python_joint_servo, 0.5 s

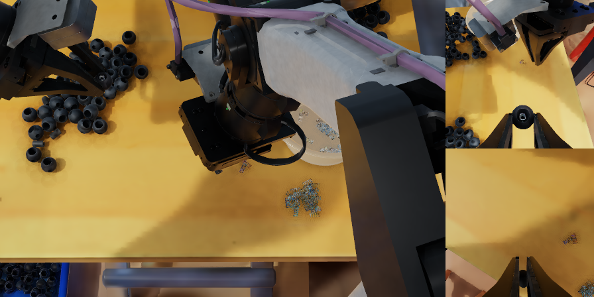R joints 19 83 47 -42 -15 -7, 239 -62 72, 9 30 -95, 48 -85 -22, 5. L joints -1 96 67 -65 52 95, 275 56 157, -6 -79 -62, -100 7 1, 16. Camera -150 -74 755, 50 0 -87, 0 -100 0
right.servo_j([0.330, 1.452, 0.816, -0.737, -0.257, -0.127])
right.gripper.move(0.005)
left.servo_j([-0.013, 1.674, 1.164, -1.143, 0.905, 1.665])
left.gripper.move(0.016)

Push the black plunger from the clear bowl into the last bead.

right.servo_j([0.113, 1.232, 0.538, -0.239, -0.824, -0.213])
right.gripper.move(0.000)
left.gripper.move(0.000)
